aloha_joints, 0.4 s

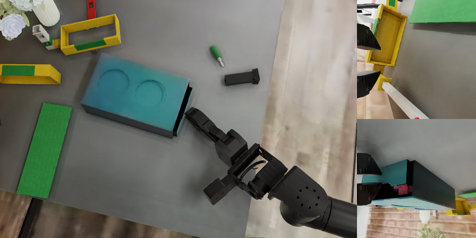R joints -21 -41 64 -112 52 27 13, 488 10 33, 77 53 -34, 28 19 94, 13. L joints 53 155 -33 -108 1 44 43, 527 515 88, 84 -10 -54, -1 98 -21, 38. Camera 197 81 901, 31 -4 -95, -12 -99 0
[0.918, 2.705, -0.574, -1.886, 0.017, 0.760, 0.753, 0.35, -0.364, -0.724, 1.126, -1.956, 0.899, 0.471, 0.221, 0.12]

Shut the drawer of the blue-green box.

[1.089, 2.693, -0.682, -1.617, -0.116, 0.726, 0.768, 0.35, -0.369, -0.719, 1.129, -1.953, 0.902, 0.474, 0.221, 0.11]
